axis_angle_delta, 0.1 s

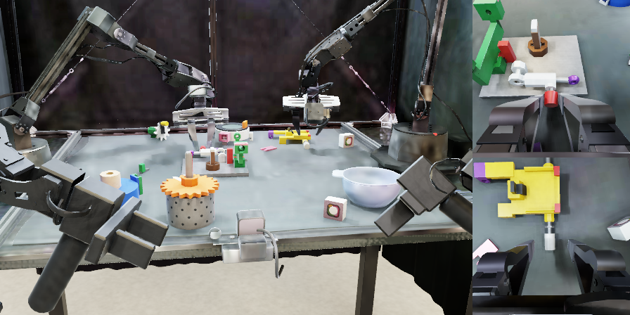R 199 -247 58, 33 -6 -94, -18 -98 0, 42. L 132 55 31, -74 2 -67, 5 100 -3, 15. Camera -1022 106 369, 95 -11 -30, -12 -99 0

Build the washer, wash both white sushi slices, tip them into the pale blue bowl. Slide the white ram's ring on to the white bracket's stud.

right position: 0.0 0.0 0.0; gripper: 4.2
left position: 0.0 -0.1 -0.7; rotation: 0.56 0.74 -0.36 0.8; gripper: 0.0
